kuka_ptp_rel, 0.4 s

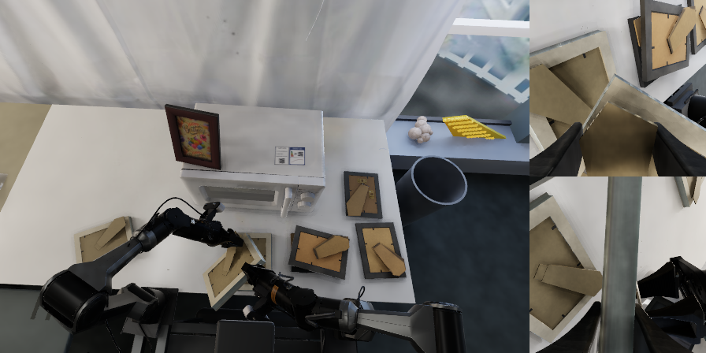R joints 83 66 -34 -47 27 -32, 97 -4 181, 39 61 -69, 31 62 72, 21. L joints -20 82 -38 -59 49 27, 187 54 141, -3 -71 -71, -20 -69 69, 48. Camera 4 -38 992, 43 1 -90, 7 -100 2

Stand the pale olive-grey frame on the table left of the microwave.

R: PTP_REL {A1 0.16, A2 0.08, A3 -0.13, A4 -0.09, A5 0.13, A6 0.17}
R: GRIP(0.0)
L: PTP_REL {A1 -5.75, A2 -16.81, A3 12.26, A4 -9.18, A5 -18.05, A6 1.00}
L: GRIP(3.8)
